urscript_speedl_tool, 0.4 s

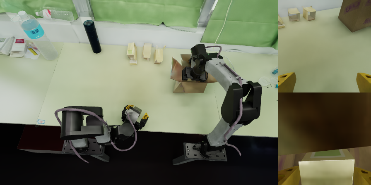R 301 776 490, 3 97 24, 100 -1 -9, 62. L 7 809 306, 50 24 83, 86 2 -52, 75. Camera 880, 1 89 46, 100 -1 0

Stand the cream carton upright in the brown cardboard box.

speedl(in_tool([0.013, 0.001, -0.063, 0.00, 0.00, 0.00]), a=5) # right
rq_move(88) # right
speedl(in_tool([0.000, 0.000, 0.000, 0.00, 0.00, 0.00]), a=5) # left
rq_move(50) # left
